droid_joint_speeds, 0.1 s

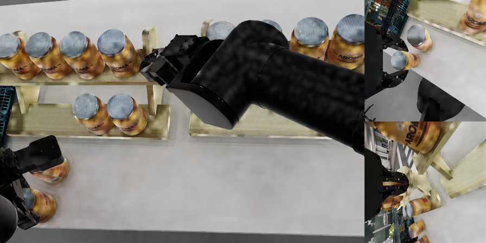R joints -67 -29 90 -79 113 -25 1, 554 22 153, 44 58 -69, -80 60 0, 0. L joints -19 42 -56 -108 -58 83 -89, 290 295 60, -8 15 -98, -88 -48 0, 65. Camera 158 -192 853, 35 19 -92, 4 -98 -19

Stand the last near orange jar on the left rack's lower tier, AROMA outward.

[-0.01, 0.00, 0.00, 0.01, 0.00, -0.01, -0.01, 1.00, -0.21, 0.19, -0.25, -0.23, -0.27, 0.23, -0.47, 0.46]
